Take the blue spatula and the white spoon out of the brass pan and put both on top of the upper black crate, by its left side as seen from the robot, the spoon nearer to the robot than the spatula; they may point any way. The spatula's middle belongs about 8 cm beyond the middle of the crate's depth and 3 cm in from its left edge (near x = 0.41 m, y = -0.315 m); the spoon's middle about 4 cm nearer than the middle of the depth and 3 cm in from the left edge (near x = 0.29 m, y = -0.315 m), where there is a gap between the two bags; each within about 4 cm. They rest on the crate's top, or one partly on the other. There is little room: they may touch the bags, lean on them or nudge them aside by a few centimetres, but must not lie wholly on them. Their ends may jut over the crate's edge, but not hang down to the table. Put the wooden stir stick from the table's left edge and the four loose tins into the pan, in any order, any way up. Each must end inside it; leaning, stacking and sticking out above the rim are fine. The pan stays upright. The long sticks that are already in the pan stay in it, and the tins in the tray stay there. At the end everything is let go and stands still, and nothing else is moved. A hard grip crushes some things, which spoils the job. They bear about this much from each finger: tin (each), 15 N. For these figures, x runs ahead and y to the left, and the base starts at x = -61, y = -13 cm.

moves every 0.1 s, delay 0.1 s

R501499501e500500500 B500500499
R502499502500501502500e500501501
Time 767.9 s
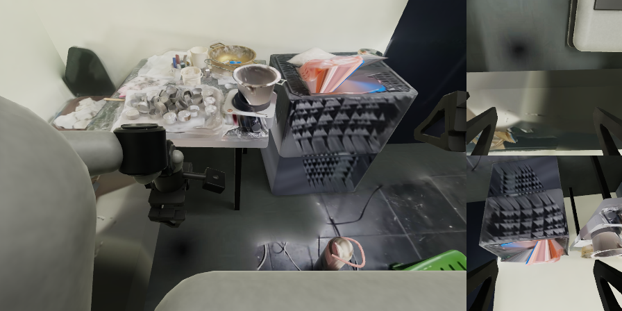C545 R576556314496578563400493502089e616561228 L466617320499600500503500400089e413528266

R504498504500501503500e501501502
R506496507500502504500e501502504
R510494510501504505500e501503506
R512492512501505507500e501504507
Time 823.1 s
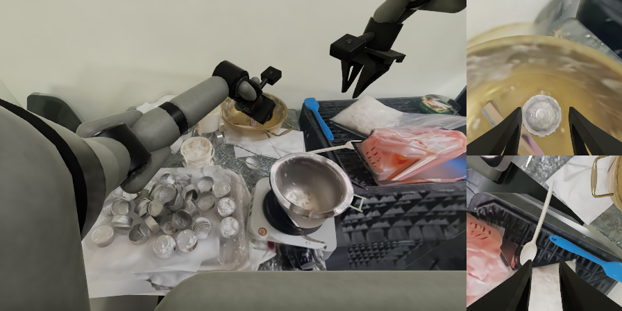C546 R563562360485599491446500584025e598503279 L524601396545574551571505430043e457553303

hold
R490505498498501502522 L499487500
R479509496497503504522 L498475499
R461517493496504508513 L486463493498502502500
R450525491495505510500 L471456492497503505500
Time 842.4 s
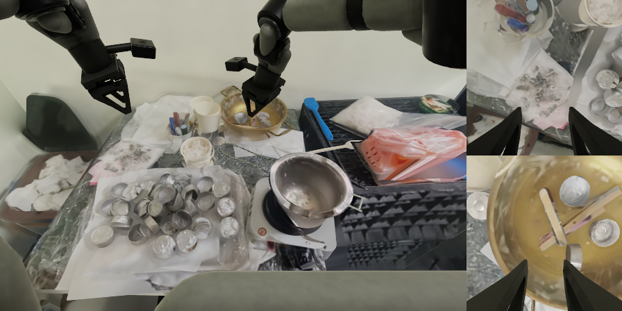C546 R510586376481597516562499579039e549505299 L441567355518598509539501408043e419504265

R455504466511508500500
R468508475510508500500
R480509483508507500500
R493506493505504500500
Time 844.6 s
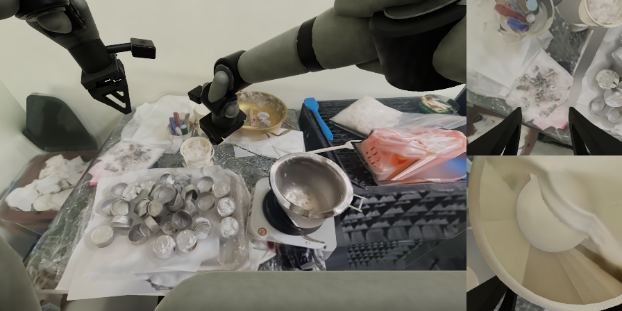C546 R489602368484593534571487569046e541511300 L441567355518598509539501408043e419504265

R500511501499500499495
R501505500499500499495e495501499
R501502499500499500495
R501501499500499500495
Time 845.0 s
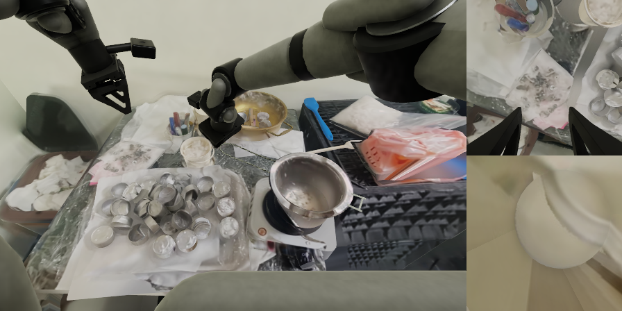C546 R488605369484593533571487570041e539513301 L441567355518598509539501408043e419504265

R501499501500500500495
R501501500499500500495
R501501499499500500495
hold
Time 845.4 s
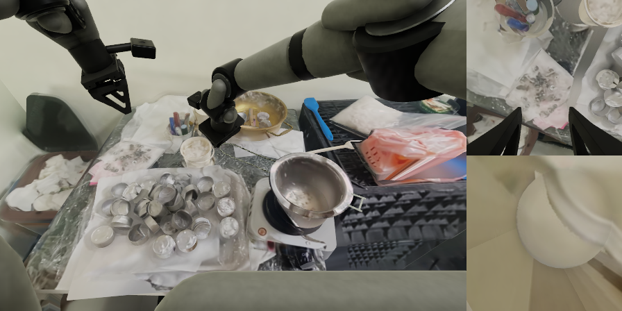C546 R488605369484593533570487570034e539513301 L441567355518598509539501408043e419504265

hold
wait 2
R502492497
R504483494
R506468491
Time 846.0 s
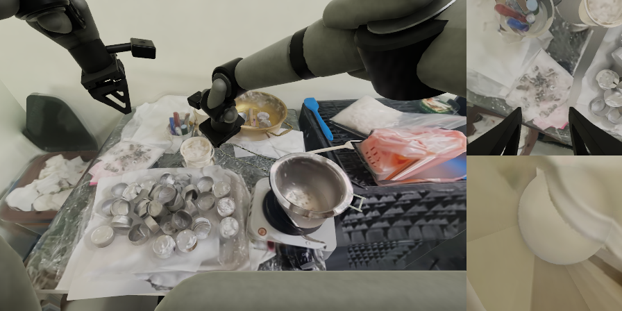C546 R488604367484593532570488570034e540512300 L441567355518598509539501408043e419504265

R505475496
R505487502
R503499502
R502500501
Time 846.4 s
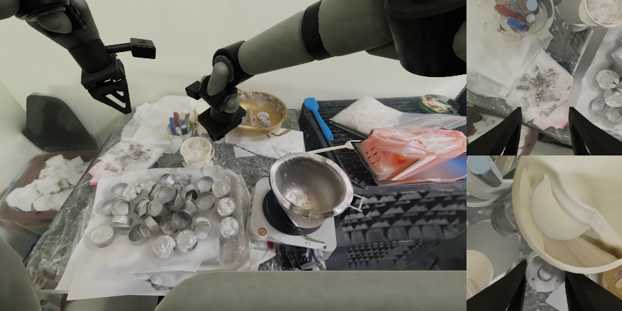C546 R488596365483593533570488571034e542506298 L441567355518598509539501408043e419504265

R502500501
hold
hold
hold
hold
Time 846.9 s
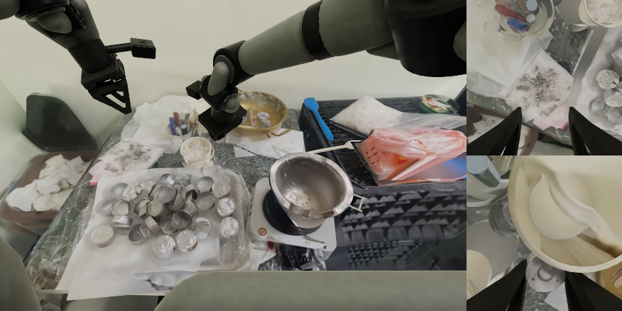C546 R489596366483593533570488570034e543505298 L441567355518598509539501408043e419504265

hold
R503492497499496504500
R507483495499491508500
R515468499500486512500
R521458505501484513500
R529467527501489508500
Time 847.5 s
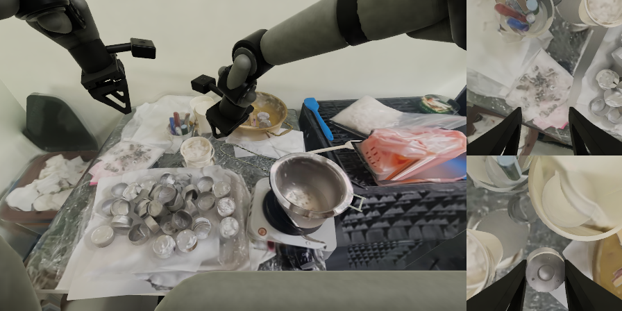C546 R491590363467591527560498580034e550500296 L441567355518598509539501408043e419504265

R532479547502495504500
R529499553
R522515545
R505531523499497500500
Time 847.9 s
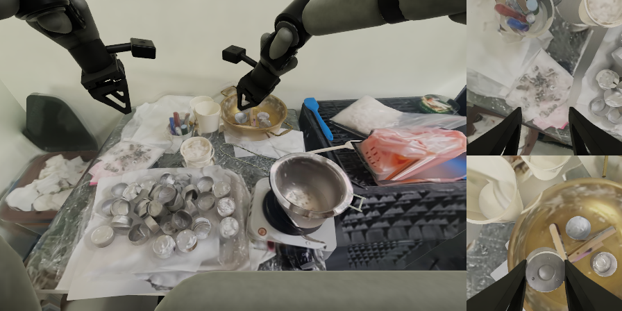C546 R507583382462588528556498583034e555501296 L441567355518598509539501408043e419504265

R494538504499497501500
R489536494498497501500
R495528498
R500518502
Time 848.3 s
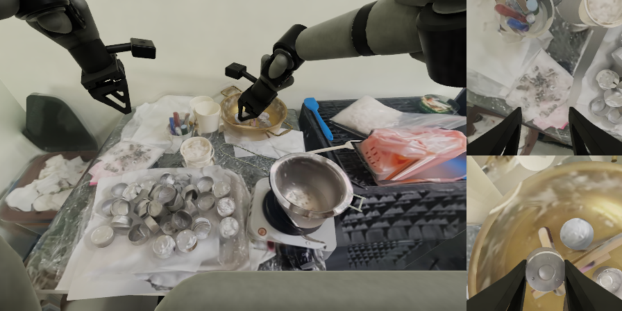C546 R506596385459588524554502584034e552510301 L441567355518598509539501408043e419504265

R499514502
R497508500501499499510
R496504499501498499510
R497499500501499499507
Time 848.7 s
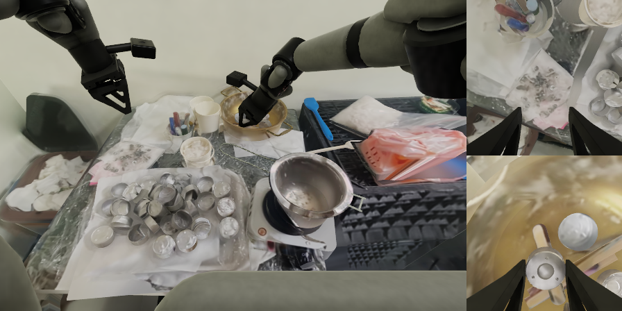C546 R507601385460588525555501584039e552514302 L441567355518598509539501408043e419504265

R498499501
R498499500
R497499499
hold
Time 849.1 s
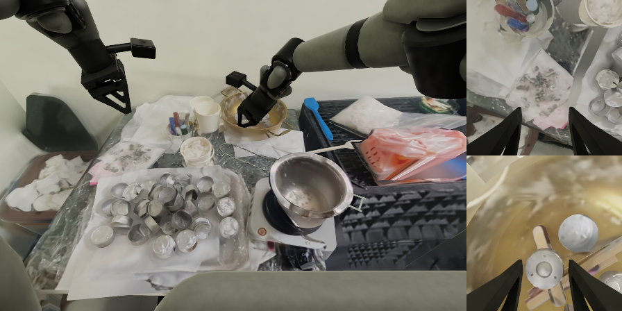C546 R507601385460588526555501584042e552513302 L441567355518598509539501408043e419504265

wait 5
R500488501
R500477500
R510466498
R522463494
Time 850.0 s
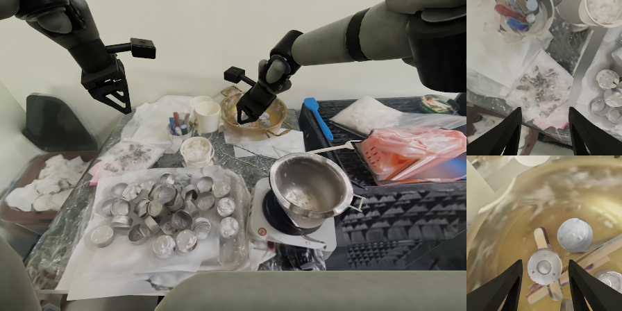C546 R506594385461588526553498585042e553508300 L441567355518598509539501408043e419504265

R539459494
R547458492
R546459492500501502500
R540461492
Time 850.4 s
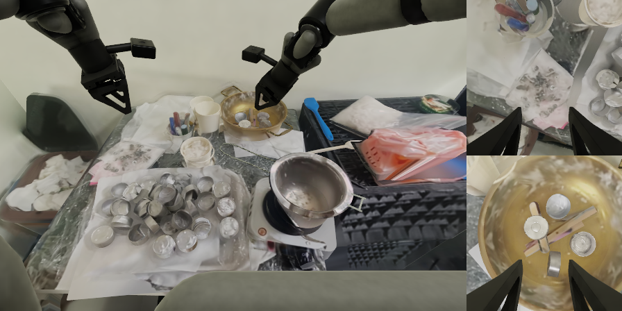C546 R520581382462589526553498585042e560499294 L441567355518598509539501408043e419504265

R528472494
R519480496
R508491497
R501498497
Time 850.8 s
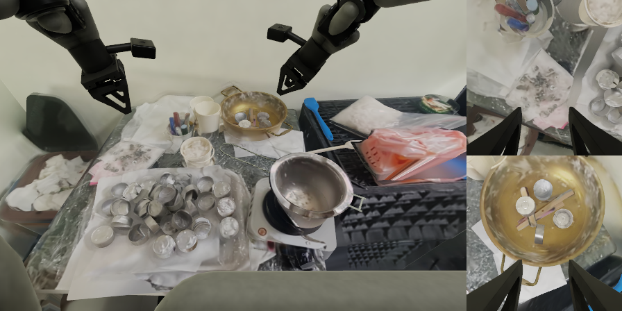C546 R531570381461588527554498584042e566492288 L441567355518598509539501408043e419504265

R499500498
R499500498
R499500498
R498501498
hold
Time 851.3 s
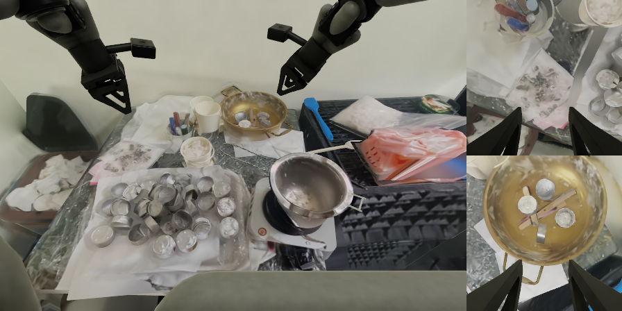C546 R530570380460588526554499584042e566492288 L441567355518598509539501408043e419504265

hold
hold
hold
hold
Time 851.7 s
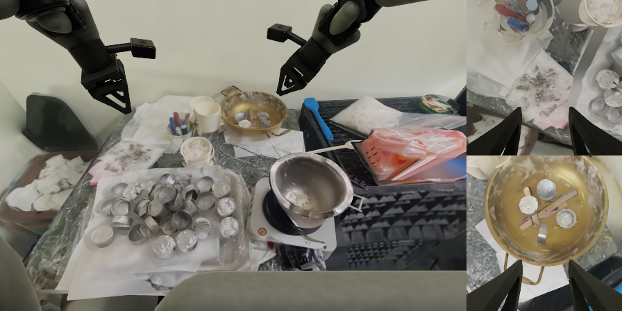C546 R530570380460588526553499585042e566492288 L441567355518598509539501408043e419504265

hold
hold
hold
hold
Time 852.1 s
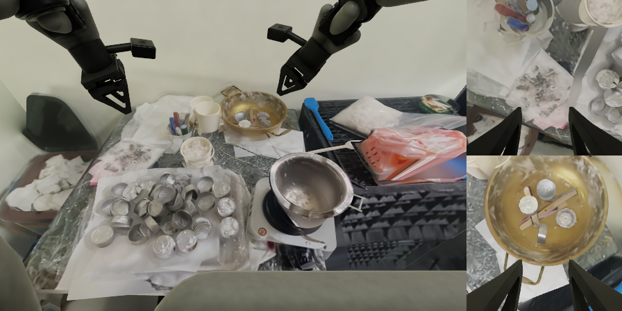C546 R530570380460588526553499584042e566492288 L441567355518598509539501408043e419504265

hold
hold
hold
hold
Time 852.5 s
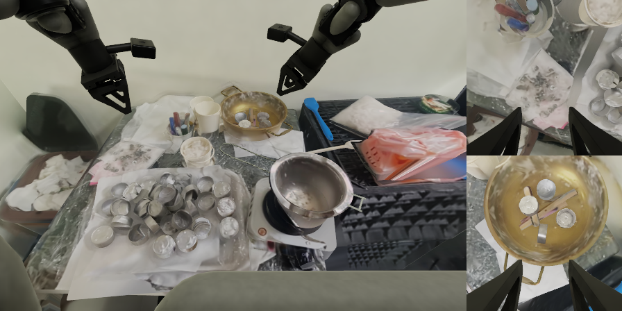C546 R530570380460588526553499584042e567492288 L441567355518598509539501408043e419504265

done
